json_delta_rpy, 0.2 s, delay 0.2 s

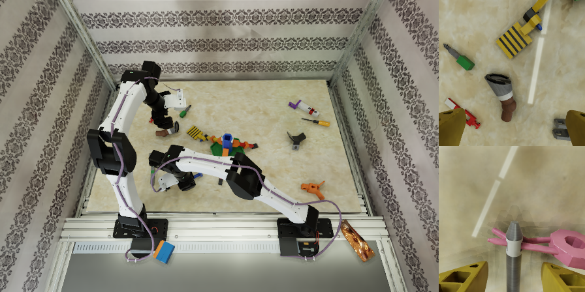R 194 145 23, 11 -5 -99, 90 43 8, 42. L 400 205 195, 15 -26 -95, -98 -12 -12, 80. Camera -173 -11 966, 49 2 -87, 0 -100 -2

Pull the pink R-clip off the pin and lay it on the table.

{"right": {"grip": 0.00}, "left": {"grip": 0.87}}
